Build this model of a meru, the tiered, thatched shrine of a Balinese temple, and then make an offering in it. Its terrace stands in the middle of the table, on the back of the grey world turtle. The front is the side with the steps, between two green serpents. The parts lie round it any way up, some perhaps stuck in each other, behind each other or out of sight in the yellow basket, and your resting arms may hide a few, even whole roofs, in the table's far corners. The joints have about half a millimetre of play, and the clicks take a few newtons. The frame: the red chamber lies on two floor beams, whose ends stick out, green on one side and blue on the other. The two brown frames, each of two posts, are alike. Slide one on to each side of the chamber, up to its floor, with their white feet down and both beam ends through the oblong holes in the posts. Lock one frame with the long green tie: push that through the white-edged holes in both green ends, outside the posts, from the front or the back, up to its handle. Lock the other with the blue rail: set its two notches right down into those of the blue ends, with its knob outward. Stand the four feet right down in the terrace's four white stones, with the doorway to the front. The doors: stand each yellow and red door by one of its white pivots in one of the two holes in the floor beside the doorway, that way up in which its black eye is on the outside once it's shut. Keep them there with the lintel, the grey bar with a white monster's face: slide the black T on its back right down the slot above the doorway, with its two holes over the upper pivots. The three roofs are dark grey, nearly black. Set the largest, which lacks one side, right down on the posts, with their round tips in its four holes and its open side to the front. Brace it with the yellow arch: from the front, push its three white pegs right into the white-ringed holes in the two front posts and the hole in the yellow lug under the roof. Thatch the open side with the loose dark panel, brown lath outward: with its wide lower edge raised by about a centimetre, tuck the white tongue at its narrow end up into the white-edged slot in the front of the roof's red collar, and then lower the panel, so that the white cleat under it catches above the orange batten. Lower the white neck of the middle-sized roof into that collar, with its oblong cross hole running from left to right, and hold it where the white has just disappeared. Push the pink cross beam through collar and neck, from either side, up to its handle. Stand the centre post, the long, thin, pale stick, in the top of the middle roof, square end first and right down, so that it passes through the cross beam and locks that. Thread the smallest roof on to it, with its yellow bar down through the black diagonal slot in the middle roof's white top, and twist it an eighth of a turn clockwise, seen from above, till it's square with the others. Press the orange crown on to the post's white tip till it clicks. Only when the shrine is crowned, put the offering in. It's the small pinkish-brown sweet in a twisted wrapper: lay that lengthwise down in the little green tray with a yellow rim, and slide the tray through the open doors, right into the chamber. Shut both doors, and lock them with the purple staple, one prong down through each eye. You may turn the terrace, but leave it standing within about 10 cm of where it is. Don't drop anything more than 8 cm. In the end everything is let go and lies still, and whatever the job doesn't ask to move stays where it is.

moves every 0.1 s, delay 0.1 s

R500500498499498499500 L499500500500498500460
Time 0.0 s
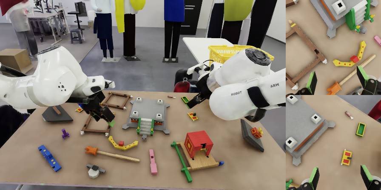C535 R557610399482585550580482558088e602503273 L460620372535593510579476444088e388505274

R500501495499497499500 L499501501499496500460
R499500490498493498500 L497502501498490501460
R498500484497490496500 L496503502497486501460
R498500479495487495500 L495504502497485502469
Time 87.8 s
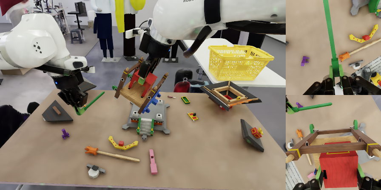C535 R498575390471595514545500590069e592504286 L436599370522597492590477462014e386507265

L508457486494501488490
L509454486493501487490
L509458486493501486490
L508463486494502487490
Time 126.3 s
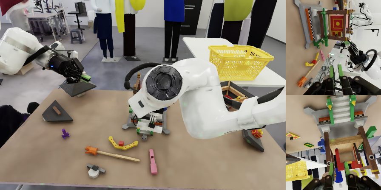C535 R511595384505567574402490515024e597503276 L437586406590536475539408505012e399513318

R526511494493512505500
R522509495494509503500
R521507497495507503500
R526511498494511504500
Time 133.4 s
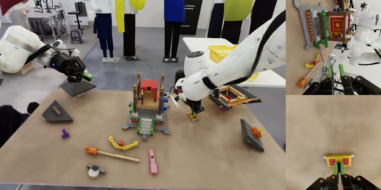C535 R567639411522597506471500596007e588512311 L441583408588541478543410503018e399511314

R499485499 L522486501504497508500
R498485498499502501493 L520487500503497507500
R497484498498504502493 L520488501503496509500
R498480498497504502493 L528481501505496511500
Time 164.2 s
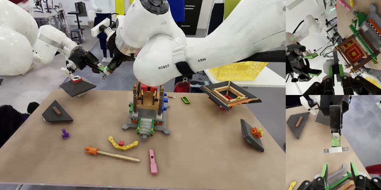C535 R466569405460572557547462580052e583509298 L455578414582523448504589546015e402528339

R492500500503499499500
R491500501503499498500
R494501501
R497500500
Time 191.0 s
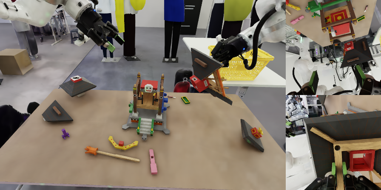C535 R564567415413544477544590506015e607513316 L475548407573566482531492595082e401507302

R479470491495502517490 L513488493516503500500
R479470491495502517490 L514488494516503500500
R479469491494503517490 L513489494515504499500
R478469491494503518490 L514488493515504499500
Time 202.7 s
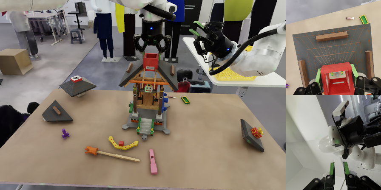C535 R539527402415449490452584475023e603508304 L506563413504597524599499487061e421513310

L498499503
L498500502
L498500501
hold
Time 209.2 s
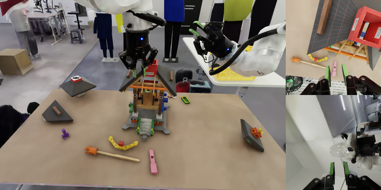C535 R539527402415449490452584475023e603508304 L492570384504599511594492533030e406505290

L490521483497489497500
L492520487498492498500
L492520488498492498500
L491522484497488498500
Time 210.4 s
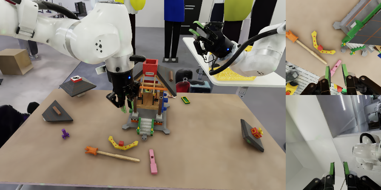C535 R539527402415449490452584475023e603508304 L482596367509600502569493572030e397504279

L492532487497485497500
L492530489498485497500
L491528490497485497500
L492529491496485496500
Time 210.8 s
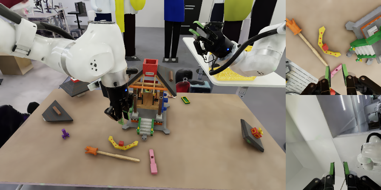C535 R539527402415449490452584475023e603508304 L478609362512599499550495586030e397504278

L496518495498491497500
L496514497499492498500
L496513497498490498500
L494518496498491498500
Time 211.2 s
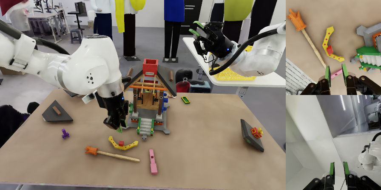C535 R539527402415449490452584475023e603508304 L476617360515599497537497593030e397504278

L495515498499493498500
L497510499499493498500
L497508499499494498500
L497508499499496499500
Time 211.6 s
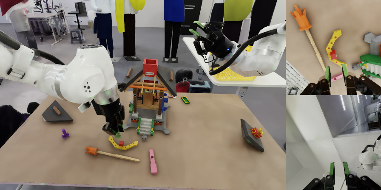C535 R539527402415449490452584475023e603508304 L474622360518598497527498596030e397504278

L498507499499496499500
L499505500499497499500
L498506500499497499500
L498506500499496499500
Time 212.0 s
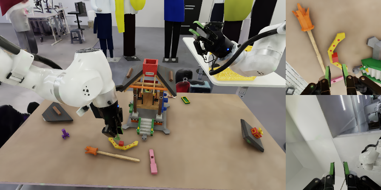C535 R539527402415449490452584475023e603508304 L474624359519598496523499597030e397504278

L498505500500497499500
L499502500
hold
hold
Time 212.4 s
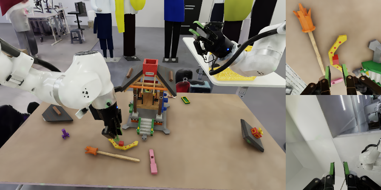C535 R539527402415449490452584475023e603508304 L473625359520598497521499598030e398504279

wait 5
L502504500
L503509499
L504515499
L504515500
L503512501
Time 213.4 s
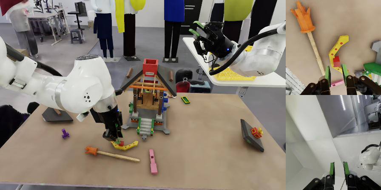C535 R539527402415449490452584475023e603508304 L474630359520598497520499598030e399504281

L502509501500501499500
L502508500
L502508500
L502507500
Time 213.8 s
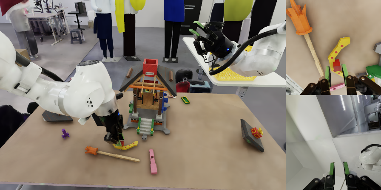C535 R539527402415449490452584475023e603508304 L475633359521598496521499598030e401504283

L502506500
L502506500
L502505500
L501503501
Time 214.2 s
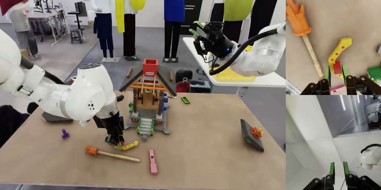C535 R539527402415449490452584475023e603508304 L475635359521598496521499598030e402504285

hold
L501500501500500500470
L501500501500500500470
L500500500500500500473
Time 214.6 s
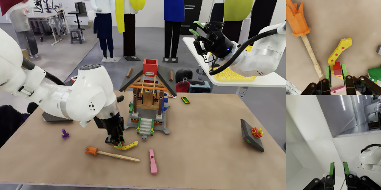C535 R539527402415449490452584475023e603508304 L475635359521598497521499598017e402504285

L500501500500500500483
L500501500500500500484
L500501500500500500484
L500501500500500500484
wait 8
L500498500
L500495500
L500489500
L500482500
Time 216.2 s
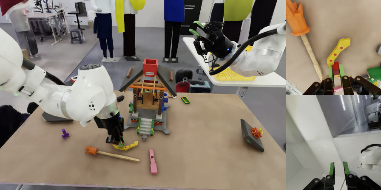C535 R539527402415449490452584475023e603508304 L476635359521598497521499598016e402504285

L499478497500502502490
L498478495501505504490
L498479492503509506490
L498479491504512507490
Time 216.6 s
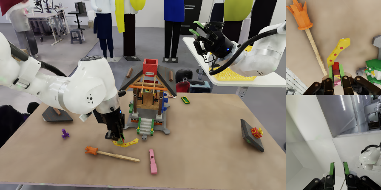C535 R539527402415449490452584475023e603508304 L476626357517599497529498596016e399504279

L496482491505513508490
L495483493506513509490
L493486495506513509490
L493486495505512509490
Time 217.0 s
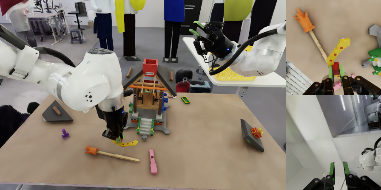C535 R539527402415449490452584475023e603508304 L475621353505600502548496587016e397504274

L491488498506512509490
L491488499507513510490
L491489500507514510490
L490490500506514510490
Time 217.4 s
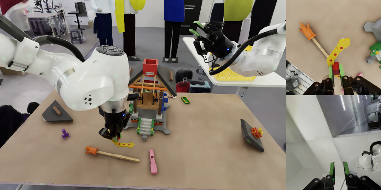C535 R539527402415449490452584475023e603508304 L472617352493599511566497575016e396505271

L491491502506513509490
L492491502506512509490
L492492503506513510490
L492492504506513510490
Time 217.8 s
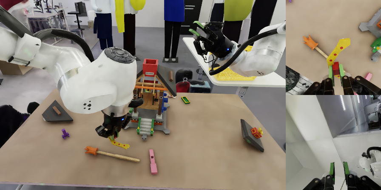C535 R539527402415449490452584475023e603508304 L469615352483596521580501560016e395505269

L493492505507514510490
L493493504506514510490
L493495504506514511490
L494495505506514511490
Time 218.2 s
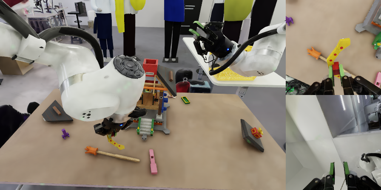C535 R539527402415449490452584475023e603508304 L467614354475591532590510541016e396505267

L496495505506514510490
L496496504505513510490
L496497505505513510490
L497497505505514511490
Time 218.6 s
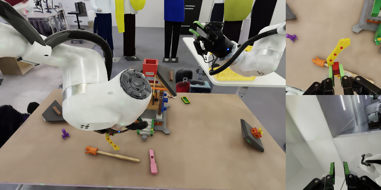C535 R539527402415449490452584475023e603508304 L466613355470585544595522522016e396505267

L499498505505515511490
L499497505505515511490
L500498505505514511490
L501498505504513510490
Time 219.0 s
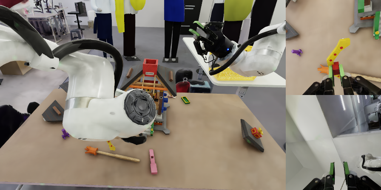C535 R539527402415449490452584475023e603508304 L466614356468578554593535504016e397505267

L502499505504513511490
L501498506504514511490
L502498505505514512490
L503498506505514512490
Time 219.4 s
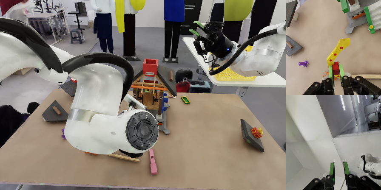C535 R539527402415449490452584475023e603508304 L468615357469569565584553484016e399505268

L504497506505513512490
L504497507505513512490
L505495507506512512490
L506496508506512511490
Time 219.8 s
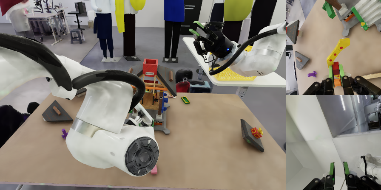C535 R539527402415449490452584475023e603508304 L470615359471560574568568472016e402505270

L507495509506511511490
L508494511506511512490
L510492512507511512490
L512491512507511512490
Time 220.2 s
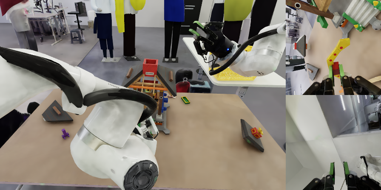C535 R539527402415449490452584475023e603508304 L473615361475550583549580466016e405505273

L513489514508510511490
L514488514508509510490
L517485516509508510490
L518483519510508511490
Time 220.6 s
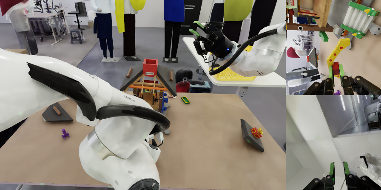C535 R539527402415449490452584475023e603508304 L479612366480539590529590468016e410505279

L523479522512508511490
L525479523513508510490
L517483516509504505490
L519480517510504505490
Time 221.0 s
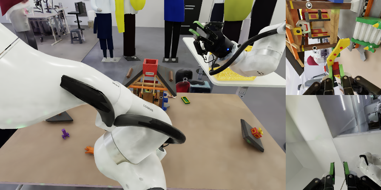C535 R539527402415449490452584475023e603508304 L488607373486524596513597478016e416506287

L525471523513505507490
L530469527515505507490
L527475525513503505490
L519477518511502503490
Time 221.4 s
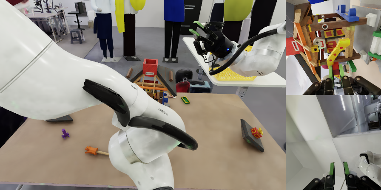C535 R539527402415449490452584475023e603508304 L498598382491506599502600494016e421509295

L514481511508501502490
L506488506505501500490
L502491503503501499490
L499493502
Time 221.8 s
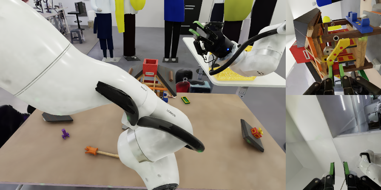C535 R539527402415449490452584475023e603508304 L501595385492501600500600499016e424510299

L500492502
L500492502
L500493502
L500495501
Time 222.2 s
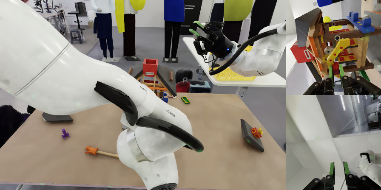C535 R539527402415449490452584475023e603508304 L501594385492500600500600500016e424510298

L500497500
L500498500
hold
hold
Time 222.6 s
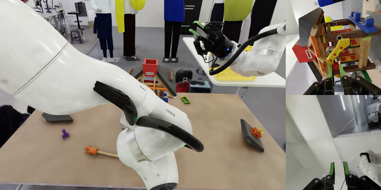C535 R539527402415449490452584475023e603508304 L501593385492499600500600501016e423510298

hold
L500499501
L500498501
L500497502499499501490
L500496503
L500497504
L500498504498500500490
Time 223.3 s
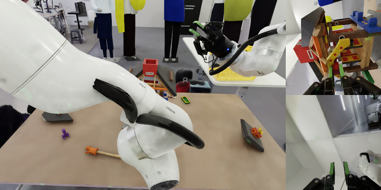C535 R539527402415449490452584475023e603508304 L501592386491499600500600501016e423510297

L501499504
L501499504
L500501504
L501501504
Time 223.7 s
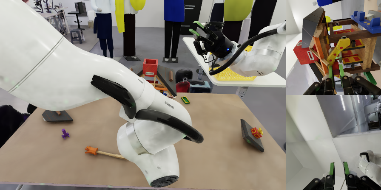C535 R539527402415449490452584475023e603508304 L501591387492501600500600499016e422510297

L501501504
L501500503
L501500502
L501500502
L501500502
L501500502
hold
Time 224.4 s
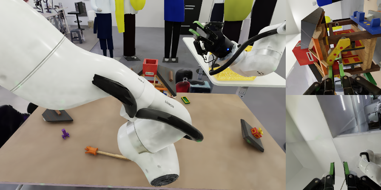C535 R539527402415449490452584475023e603508304 L502591388492501600500600499016e423510298

hold
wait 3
L500500501
hold
L500500503
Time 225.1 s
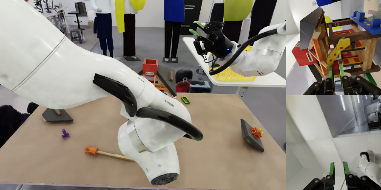C535 R539527402415449490452584475023e603508304 L502592389492501600500600499016e423510298

L500500504
L501500505499499500490
L501500505
L500500504
